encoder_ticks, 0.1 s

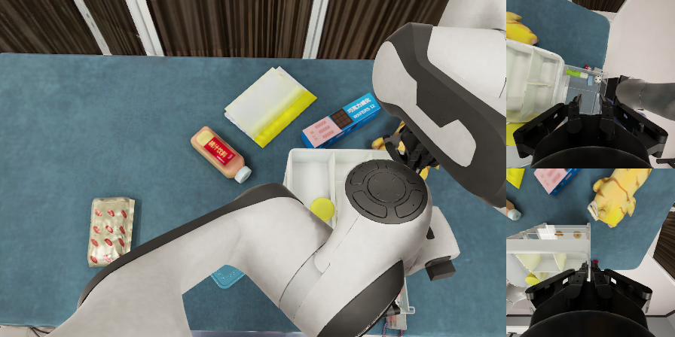R joints 13 1 -14 -123 -2 104 -50, 445 -267 241, -35 -2 -94, 7 -100 0, 5. L joints -33 -5 -23 -136 -23 136 -11, 255 -201 228, -13 -24 -96, -95 -25 19, 38. Camera 184 -22 852, 37 4 -93, 9 -100 -1
2193,2055,1887,646,2030,3226,1482,5,1671,1995,1785,504,1786,3600,1920,38

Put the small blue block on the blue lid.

2193,2055,1887,646,2030,3226,1482,0,1668,2029,1779,534,1821,3601,1927,38
